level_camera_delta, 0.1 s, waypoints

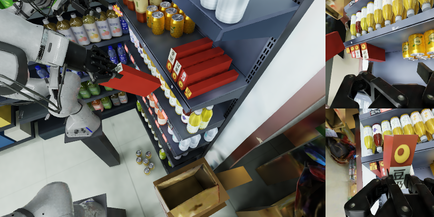R -148 409 400, 71 66 23, -21 -11 97, 26. L -245 387 730, 84 52 -18, 20 1 98, 88. Camera 545, 0 85 53, 100 0 0

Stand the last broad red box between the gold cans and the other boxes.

R494448569496483488475 L500500500500500500501
